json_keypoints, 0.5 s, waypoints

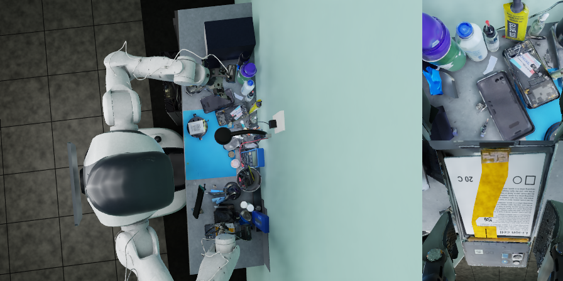R 314 -317 129, 3 4 -100, -2 -100 -4, 72. L 424 337 279, 78 -15 -61, -22 -97 -4, 112. Camera 276 14 1510, 3 8 -100, 99 -12 2
{"right": {"points": [310.0, -321.8, 248.5, 315.2, -270.9, 130.7, 312.9, -362.5, 126.7]}, "left": {"points": [331.4, 354.5, 352.2, 409.9, 272.5, 275.8, 438.9, 400.6, 281.4]}}

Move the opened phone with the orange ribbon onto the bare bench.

{"right": {"points": [325.0, -392.3, 215.4, 330.6, -348.5, 97.2, 326.6, -425.9, 93.8]}, "left": {"points": [299.2, 334.1, 291.8, 376.7, 261.5, 208.7, 397.9, 382.4, 213.6]}}
